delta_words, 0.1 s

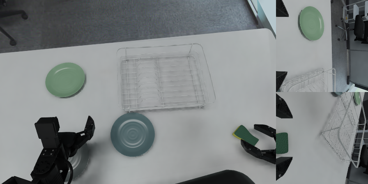R 437 748 162, -56 54 63, 75 0 66, 84. L -220 630 194, -2 56 83, 100 0 3, 108. Camera 819, 0 91 41, 100 0 0

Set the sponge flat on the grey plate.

R right 7 down 5 near 4 ccw 1 open 1
